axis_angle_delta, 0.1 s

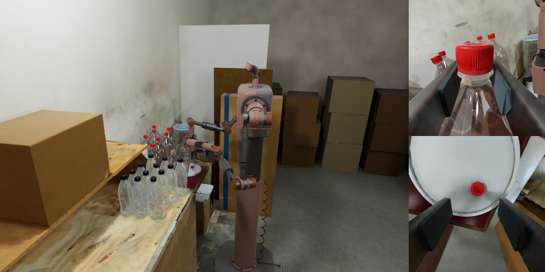R 466 -213 110, -1 0 -100, 19 -98 0, 52. L 466 2 338, 82 -57 -4, -56 -78 -30, 30. Camera 79 1767 1026, 13 -93 -34, -99 -14 0

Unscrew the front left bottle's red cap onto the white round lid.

right position: 0.0 0.0 0.0; gripper: 5.2
left position: 0.3 -1.6 0.0; rotation: 0.80 -0.57 -0.21 2.7; gripper: 2.0
